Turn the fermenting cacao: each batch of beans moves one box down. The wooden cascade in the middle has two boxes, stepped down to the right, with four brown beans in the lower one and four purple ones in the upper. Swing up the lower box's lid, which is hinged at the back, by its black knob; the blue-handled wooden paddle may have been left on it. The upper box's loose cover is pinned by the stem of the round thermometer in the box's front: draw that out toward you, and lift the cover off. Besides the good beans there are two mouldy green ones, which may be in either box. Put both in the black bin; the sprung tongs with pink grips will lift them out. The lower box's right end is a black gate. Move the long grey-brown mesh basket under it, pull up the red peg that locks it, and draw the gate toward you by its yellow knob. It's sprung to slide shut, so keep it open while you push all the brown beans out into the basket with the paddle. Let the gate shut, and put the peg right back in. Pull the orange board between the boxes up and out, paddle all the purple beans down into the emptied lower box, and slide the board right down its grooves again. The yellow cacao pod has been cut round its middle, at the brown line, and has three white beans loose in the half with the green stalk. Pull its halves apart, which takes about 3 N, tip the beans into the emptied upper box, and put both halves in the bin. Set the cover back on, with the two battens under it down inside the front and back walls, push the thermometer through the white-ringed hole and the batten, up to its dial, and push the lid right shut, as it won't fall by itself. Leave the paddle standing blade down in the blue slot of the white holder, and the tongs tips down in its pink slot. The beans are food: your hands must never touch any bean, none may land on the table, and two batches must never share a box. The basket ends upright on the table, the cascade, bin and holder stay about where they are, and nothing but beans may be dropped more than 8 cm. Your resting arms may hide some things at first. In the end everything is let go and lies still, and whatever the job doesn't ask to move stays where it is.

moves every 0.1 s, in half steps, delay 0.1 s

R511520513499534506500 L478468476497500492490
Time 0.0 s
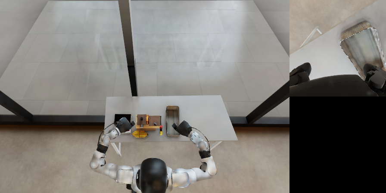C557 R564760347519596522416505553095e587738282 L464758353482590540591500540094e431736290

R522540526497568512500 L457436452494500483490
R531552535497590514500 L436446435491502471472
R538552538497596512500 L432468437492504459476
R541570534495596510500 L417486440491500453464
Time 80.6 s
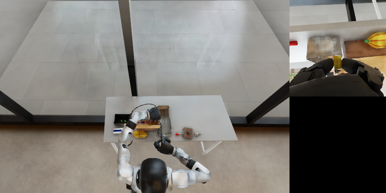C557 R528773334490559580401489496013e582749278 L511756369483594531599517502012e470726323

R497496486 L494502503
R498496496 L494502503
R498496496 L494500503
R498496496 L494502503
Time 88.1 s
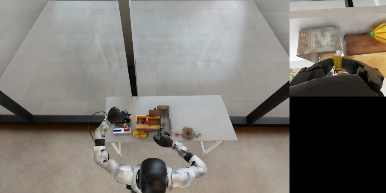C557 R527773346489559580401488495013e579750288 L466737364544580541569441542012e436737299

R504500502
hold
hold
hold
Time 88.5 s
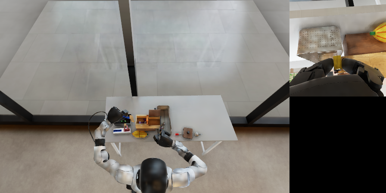C557 R527773347490559580401488496013e579749288 L466737364544580541569441542012e436737299

R502500500498500500521
R502500500500500500521
R502500500500500500516
R499512492496498498511
R497514492494496497508
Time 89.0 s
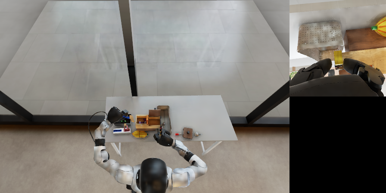C557 R528771348490557582401487497021e579749288 L466737364544580541569441542012e436737299

R497514492494496497507
R499510494496498498506
R500506496498500500506
R499492490500500500506
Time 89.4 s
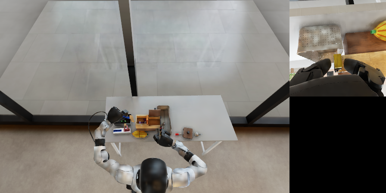C557 R528772347490559580401488496023e579749288 L466737364544580541569441542012e436737299

R500478482500500500506
R498468476500500500506
R496464476500500502505
R511460487484516517506
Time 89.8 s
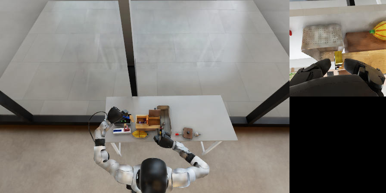C557 R528769344491559580401489496023e581747286 L466737364544580541569441542012e436737299

R528456501469532527506
R545474510454548540507
R553494513447554545507
R559510516443560549507
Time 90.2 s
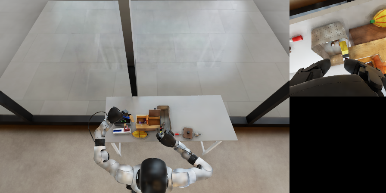C557 R534765344496573568405476520024e584744283 L466737364544580541569441542012e436737299

R560512520443560549507
R562514520443560549507
R563516518443560549507
R563520518443562549507
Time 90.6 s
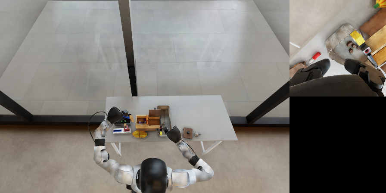C557 R546768347491593536433468566026e584745281 L466737364544580541569441542012e436737299

R563524518443562547507
R565530518443562547507
R567530519443562547507
R557562516454552538507
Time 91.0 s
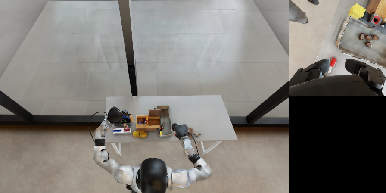C557 R555773349476596511465481592028e583746282 L466737364544580541569441542012e436737299

R547590513465542531506
R529568509480524516506
R516530504491510505506
R506504503500500500505
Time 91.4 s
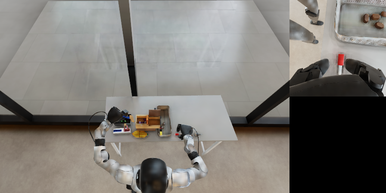C557 R562786350461592499490497599029e580750285 L466737364544580541569441542012e436737299

R500496504502498500505
R500496504502500500505
R500496504502500498505
R500496504502500498505
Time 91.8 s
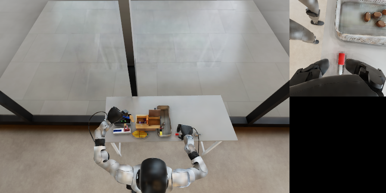C557 R562786350461592498490498599029e580750285 L466737364544580541569441542012e436737299

R500496504502500500505
R500498502500500500505
R500498502500500500505
R500500500500500500505
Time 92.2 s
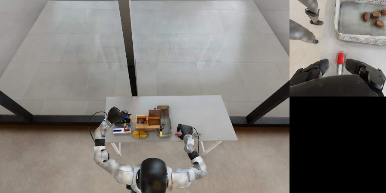C557 R562786350461592499490497599029e579750285 L466737364544580541569441542012e436737299

R500500500500500500505
R500500500500500500505
R491506505499498468505
R483510510500498436505
R481522508499498430505
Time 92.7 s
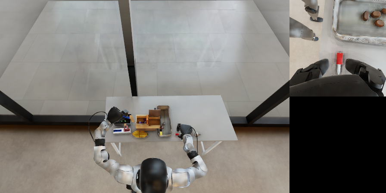C557 R561786352471596499488498599029e578750287 L466737364544580541569441542012e436737299

R490532503500500440505
R502544498500500464505
R506548499500500482505
R508532499501500492505
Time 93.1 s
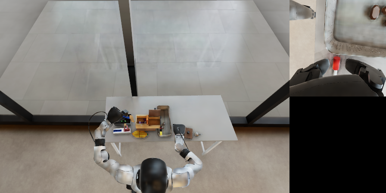C557 R558791353500600499486501599029e574752293 L466737364544580541569441542012e436737299

R502516498498500496505
R502506498498500498505
R500504498500500498505
R500502498500498498469
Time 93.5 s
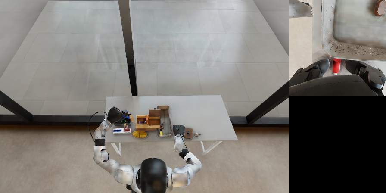C557 R559794353502600498487502599029e572753293 L466737364544580541569441542012e436737299

R500502500500498498469
R500502498500498500480
R500502498500500500490
R500502498500500500490
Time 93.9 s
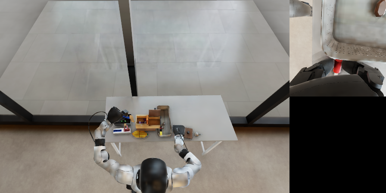C557 R559794353503600499486501599013e573753293 L466737364544580541569441542012e436737299

R500502498498500500490
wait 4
R500486500
R500472500
R500460502
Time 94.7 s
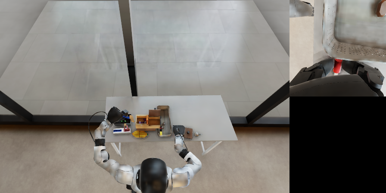C557 R559793352503600496486504599013e573753293 L466737364544580541569441542012e436737299

R499454506
R477432508497502530490
R457410510490502561490
R443408510484502585490
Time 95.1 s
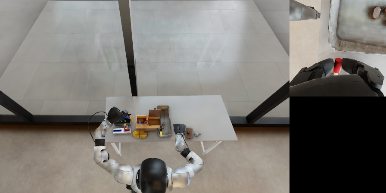C557 R557785352494600493487506599013e575750294 L466737364544580541569441542012e436737299

R439418510481502589490
R439430512481502591490
R441438512481502591490
R445442513481504591490
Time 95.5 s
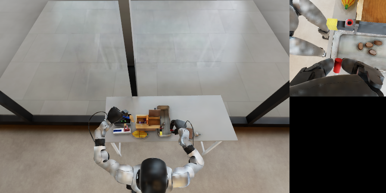C557 R547774353445582481484512598013e575748295 L466737364544580541569441542012e436737299

R445444513481504591490
R445446513483504591490
R447448511483504591490
R447448509481504589490
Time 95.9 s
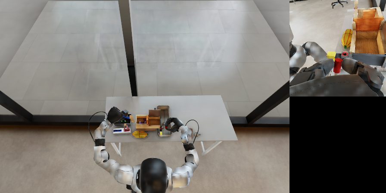C557 R536766354412539475480516597013e570752297 L466737364544580541569441542012e436737299

R447450509479502588490
R467466507486502559490
R487480505495502530490
R498486502501500508490
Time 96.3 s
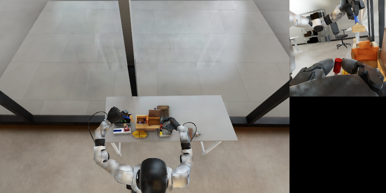C557 R528760355403496475475517595013e564755299 L466737364544580541569441542012e436737299

R496490500
R494492499
R496492502
R496492500
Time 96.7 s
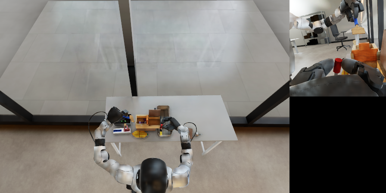C557 R528760355403494475474517595013e564755299 L466737364544580541569441542012e436737299

R496494500
R496496500
R498498502
hold
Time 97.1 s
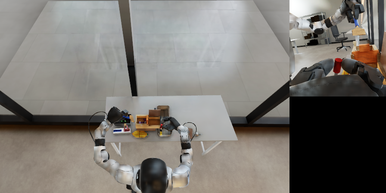C557 R528759355403494475474516595013e564755299 L466737364544580541569441542012e436737299

hold
hold
hold
R500502500512506499490
R500502498526510499490
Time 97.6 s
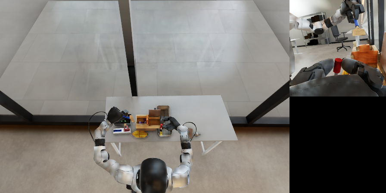C557 R528759355403494475474515595013e564756299 L466737364544580541569441542012e436737299

R500500498536514498490
R502496500541516494490
R502496500541516494490
R502498500541516494490
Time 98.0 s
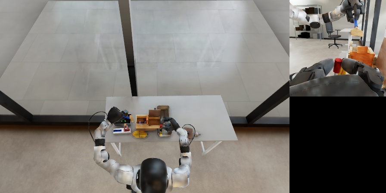C557 R527760355402499482482497598013e562760294 L466737364544580541569441542012e436737299

R502502500526510497490
R502506500514504497490
R502512500
R502520500
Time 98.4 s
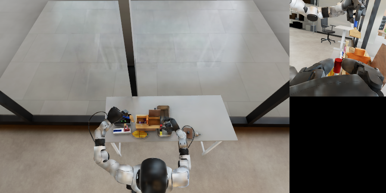C557 R527760355401502487486483598013e561762292 L466737364544580541569441542012e436737299

R502516498
R502518498
R500520498
R500518498
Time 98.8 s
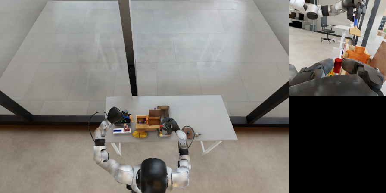C557 R528762355401503487487482597013e560762291 L466737364544580541569441542012e436737299

R500514498
R500512498
R500512498
R498510498
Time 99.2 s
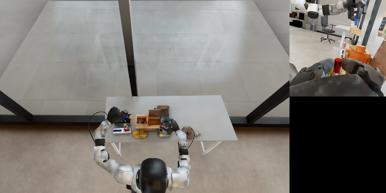C557 R528762355401503487486481597013e560762291 L466737364544580541569441542012e436737299

R500510498
R500508498
hold
hold
